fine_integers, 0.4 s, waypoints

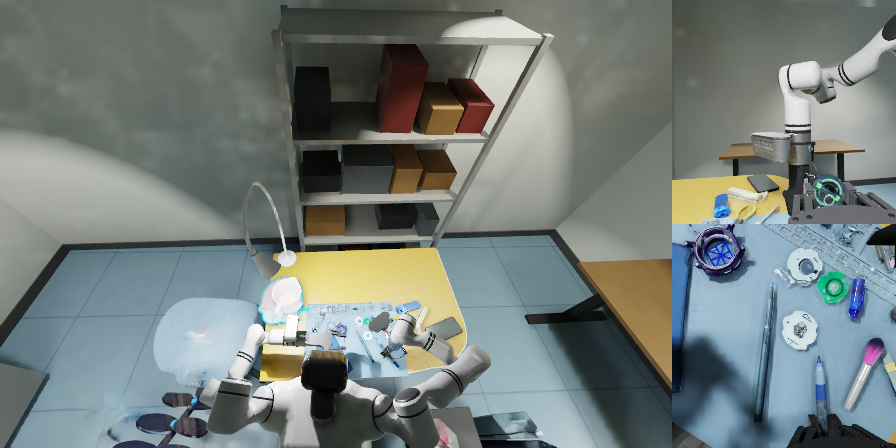R 237 -251 12, 0 0 -100, 63 -77 0, 16. L 224 -53 169, -1 -100 1, -100 1 -1, 36. Camera -66 -17 1199, 64 2 -77, 6 -100 3
23684,-25074,1224,-29589,-10535,-40,1567,22423,-5251,16892,11961,-12111,12142,3625

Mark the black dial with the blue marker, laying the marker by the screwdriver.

23684,-25074,1224,-29566,-10610,-45,0,22415,-5257,16896,11952,-12109,12150,2958
